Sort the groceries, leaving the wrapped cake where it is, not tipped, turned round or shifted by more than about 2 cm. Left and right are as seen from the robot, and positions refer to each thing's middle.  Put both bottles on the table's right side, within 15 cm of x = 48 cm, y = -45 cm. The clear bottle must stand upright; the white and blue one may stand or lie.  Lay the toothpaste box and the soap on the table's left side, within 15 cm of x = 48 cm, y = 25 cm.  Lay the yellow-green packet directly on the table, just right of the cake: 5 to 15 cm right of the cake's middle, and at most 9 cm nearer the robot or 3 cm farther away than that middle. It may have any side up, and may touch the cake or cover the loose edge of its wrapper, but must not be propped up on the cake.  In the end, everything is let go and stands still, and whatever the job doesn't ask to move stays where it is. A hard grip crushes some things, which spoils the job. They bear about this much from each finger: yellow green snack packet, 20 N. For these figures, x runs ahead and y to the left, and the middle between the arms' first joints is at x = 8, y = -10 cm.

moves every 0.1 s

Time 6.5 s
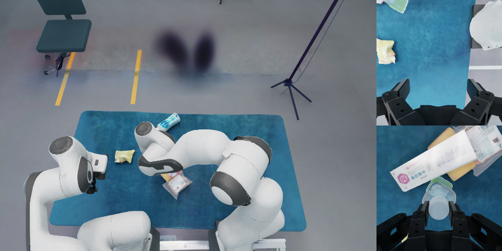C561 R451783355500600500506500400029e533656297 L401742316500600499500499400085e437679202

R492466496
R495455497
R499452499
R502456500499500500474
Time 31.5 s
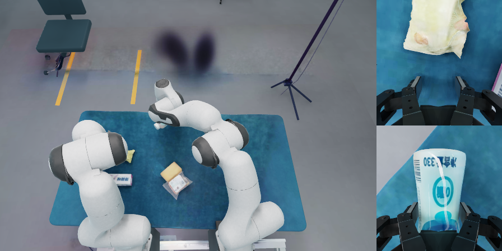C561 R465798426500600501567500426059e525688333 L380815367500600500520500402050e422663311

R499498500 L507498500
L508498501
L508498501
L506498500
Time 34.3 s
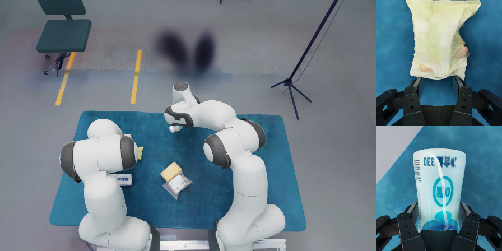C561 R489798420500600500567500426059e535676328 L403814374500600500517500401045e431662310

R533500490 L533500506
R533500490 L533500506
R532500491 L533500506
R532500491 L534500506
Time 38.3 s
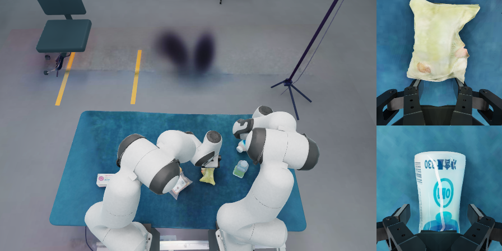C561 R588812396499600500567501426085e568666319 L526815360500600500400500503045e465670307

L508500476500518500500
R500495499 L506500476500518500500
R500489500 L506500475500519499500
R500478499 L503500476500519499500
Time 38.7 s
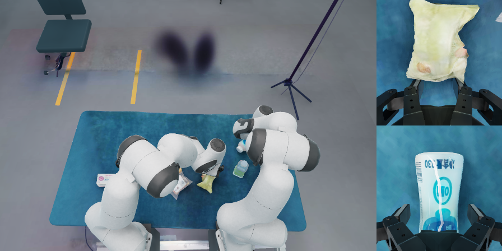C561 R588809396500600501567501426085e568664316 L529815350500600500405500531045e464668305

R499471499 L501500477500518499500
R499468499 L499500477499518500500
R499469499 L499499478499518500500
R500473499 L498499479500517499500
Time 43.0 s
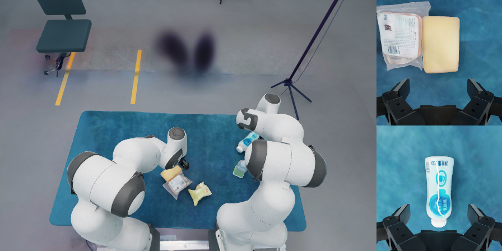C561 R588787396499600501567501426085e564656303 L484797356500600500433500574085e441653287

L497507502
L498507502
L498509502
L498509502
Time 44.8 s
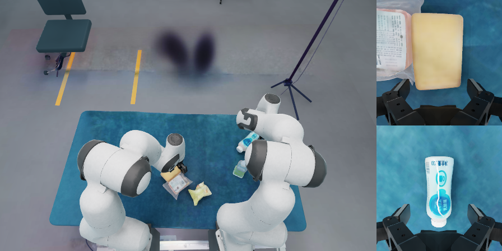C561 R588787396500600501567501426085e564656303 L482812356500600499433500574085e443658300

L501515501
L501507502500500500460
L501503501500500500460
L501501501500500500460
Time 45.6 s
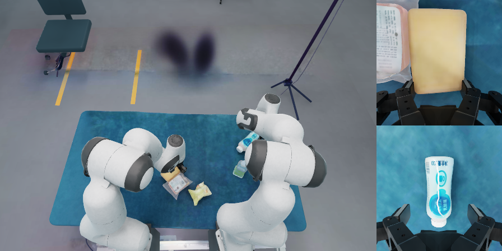C561 R588787396500600501567501426085e564656303 L482814356500600500433500574061e444659303

L500501500500499500460
L500497501
L499493502
L498481503
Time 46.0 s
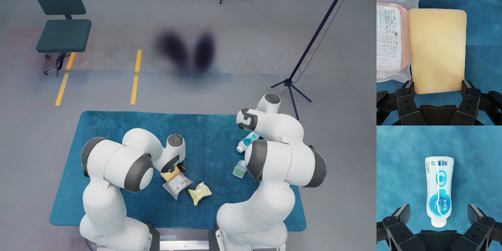C561 R588787396500600501567501426085e564656303 L482813357500600500432500574061e444659302

L498470504
L499464502
L500466499
L500477498
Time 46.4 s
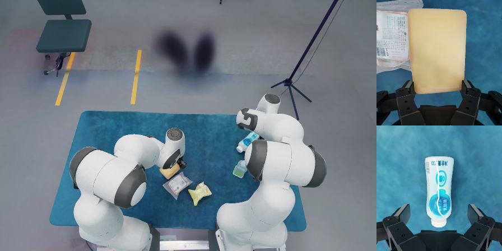C561 R588787396500600501567501426085e564656303 L481800358500600500432500574061e441654292

L499485499
L499494499
L500497499
L501498499
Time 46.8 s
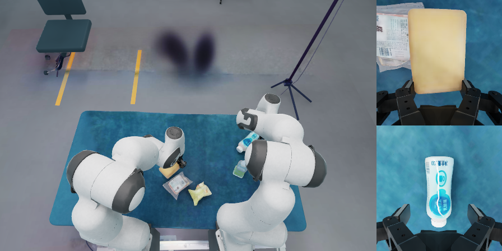C561 R588787396500600501567501426085e564656303 L481798358500600500433500574061e440653289

L501498499
L500497499
L500498500
hold
hold
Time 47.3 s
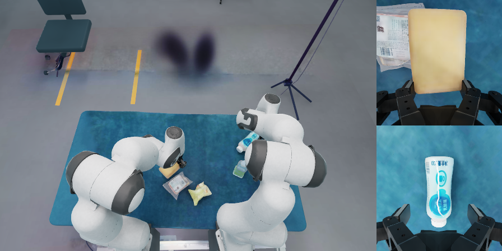C561 R588787396500600501567501426085e564656303 L481798357500600500432500574061e440653288

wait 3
L495500503500497499490
L489500505500494499490
L477501510500490500490
L471501512500486501490
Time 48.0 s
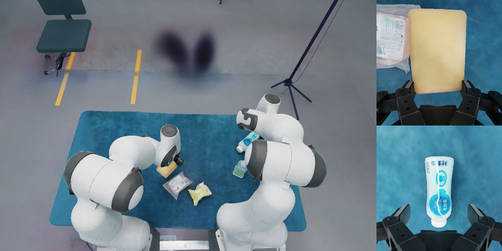C561 R588787396500600501567501426085e564656303 L475798360501600499424501565061e439653289

L468501514501484500490
L469501513501485500490
L470502512500485500490
L470501512500485501490
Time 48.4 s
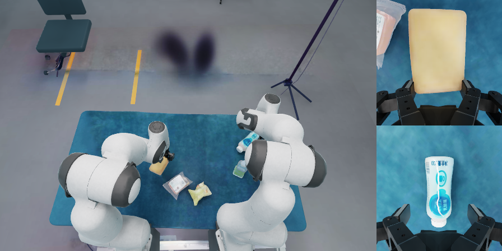C561 R588787396500600501567501426085e564656303 L462799365501600500411501545061e436653290

L470501514500485501490
L470502514500485500490
L470502514500484500490
L470502513500484500490
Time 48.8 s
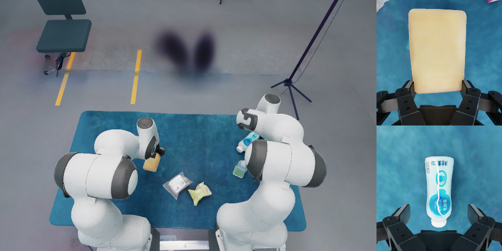C561 R588787396500600501567501426085e564656303 L449799371501600500403501522061e433654293

L471501514500485501490
L470501514500485500490
L469502514500485500490
L469502513500485500490
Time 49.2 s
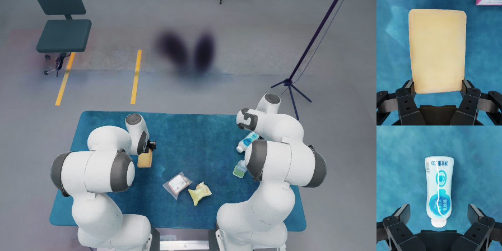C561 R588787396500600501567501426085e564656303 L435800376501600501400501499061e430655296

L472506513499485501490
L473509513499485500490
L480520510500490500490
L485527507500493500490
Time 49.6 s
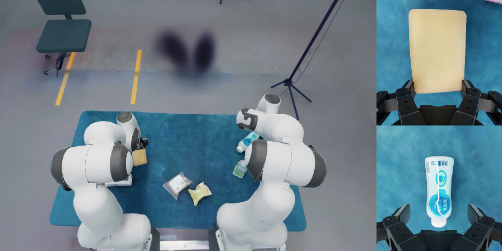C561 R588787396500600501567501426085e564656303 L425806380501600500402501481061e428658303

L495526503500497501490
L499518503
L500509502
L499508500
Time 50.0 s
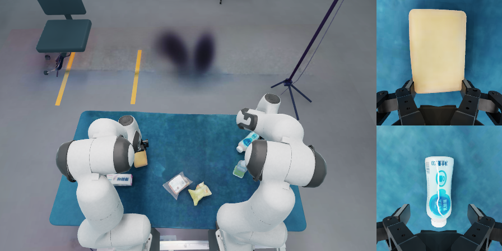C561 R588787396500600501567501426085e564656303 L425813381500600500402500479061e427662310

L498506500500499500524
L499504501500500500524
L499502500500500500524
L500501500500500500517
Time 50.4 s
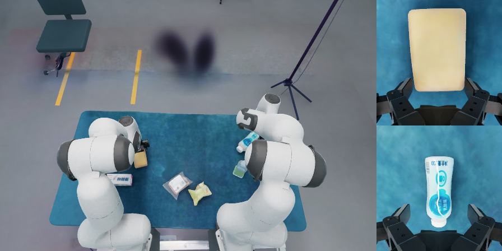C561 R588787396500600501567501426085e564656303 L424814381500600500402500479081e427662311

L500500500501500500508
hold
hold
hold
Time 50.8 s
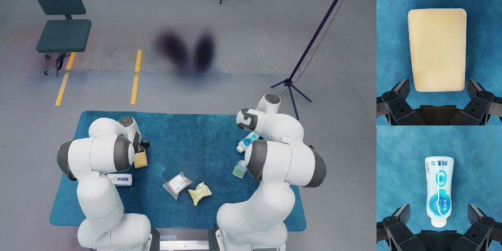C561 R588787396500600501567501426085e564656303 L424814381501600500402501479085e427662310

L500493500
L500487500
L500471499
L500459499
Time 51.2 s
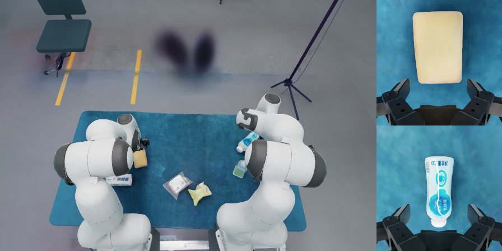C561 R588787396500600501567501426085e564656303 L424806382500600501402501479085e427659305

L500453498
L500454498
L500471498
L500482499
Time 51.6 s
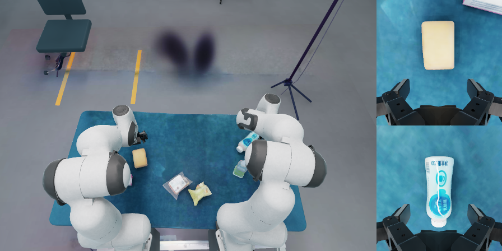C561 R588787396500600501567501426085e564656303 L424790381500600501402500479085e428653291

L500496499
hold
hold
hold
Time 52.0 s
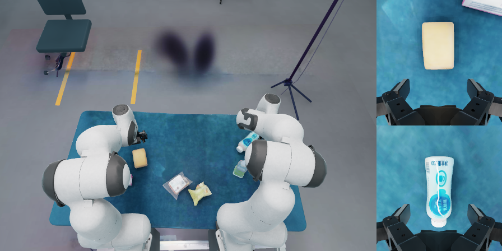C561 R588787396500600501567501426085e564656303 L424789381500600501402500479085e428653291

hold
hold
hold
hold
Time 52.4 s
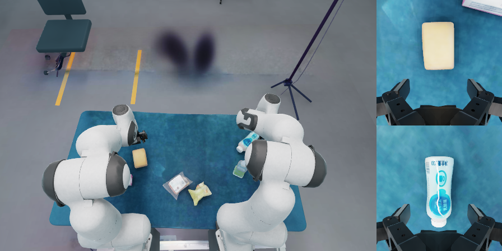C561 R588787396500600501567501426085e564656303 L424789381500600501402501479085e428653291

hold
hold
hold
hold
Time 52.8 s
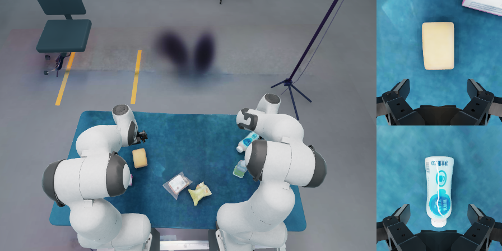C561 R588787396500600501567501426085e564656303 L424789381500600501402501479085e428653291

hold
hold
hold
hold
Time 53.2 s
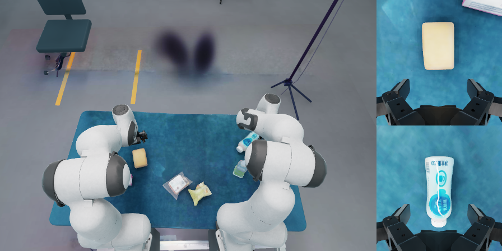C561 R588787396500600501567501426085e564656303 L424789381500600500402501479085e428653291

done
